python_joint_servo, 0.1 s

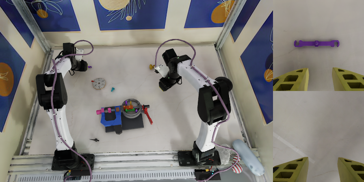R joints 18 107 85 -58 -4 -20, 367 -176 105, 14 11 -98, 63 -78 0, 35. L joints 4 128 99 -30 7 9, 552 320 57, 51 -9 -86, -14 -99 2, 29. Camera -175 -7 977, 51 0 -86, -3 -100 -1
right.servo_j([0.319, 1.863, 1.489, -1.013, -0.066, -0.352])
right.gripper.move(0.035)
left.servo_j([0.064, 2.238, 1.732, -0.521, 0.126, 0.163])
left.gripper.move(0.029)

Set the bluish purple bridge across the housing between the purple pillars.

right.gripper.move(0.036)
left.servo_j([0.071, 2.248, 1.747, -0.499, 0.127, 0.180])
